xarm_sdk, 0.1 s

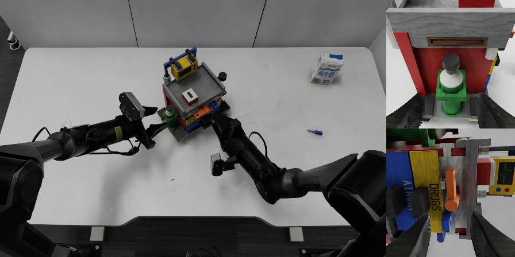R 339 -39 141, 81 56 -16, 15 7 99, 37. L 358 116 115, 51 -70 -49, -81 -58 -1, 48. Camera -14 16 840, 43 1 -90, 2 -100 0
right.set_servo_cartesian([338.9, -38.7, 140.7, 99.5, -1.9, 124.6])
right.set_gripper_position(314)
left.set_servo_cartesian([358.4, 115.9, 114.5, -178.7, -60.3, -55.5])
left.set_gripper_position(410)

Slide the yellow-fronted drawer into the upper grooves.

right.set_servo_cartesian([343.2, -34.7, 138.2, 99.1, 0.1, 125.0])
right.set_gripper_position(309)
left.set_servo_cartesian([358.4, 115.8, 114.6, -178.5, -60.3, -55.8])
left.set_gripper_position(414)
